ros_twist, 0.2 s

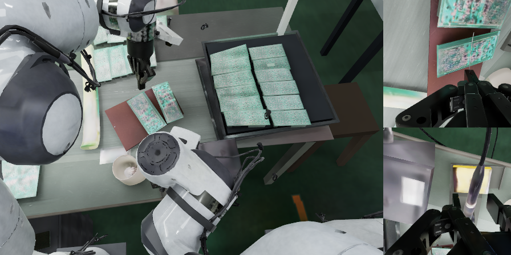R 221 31 135, 16 -7 -98, -27 96 -11, 40. L 523 134 153, -32 13 -94, -82 -53 21, 0. Camera 16 18 850, 44 -4 -90, -9 -100 0

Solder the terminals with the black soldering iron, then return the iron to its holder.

right_twist: {linear: {x: 0.015, y: -0.060, z: 0.060}, angular: {x: 0.01, y: -0.02, z: -0.08}}
right_gripper: {position: 0.040}
left_twist: {linear: {x: -0.048, y: -0.041, z: 0.000}, angular: {x: -0.07, y: -0.04, z: -0.26}}
left_gripper: {position: 0.000}
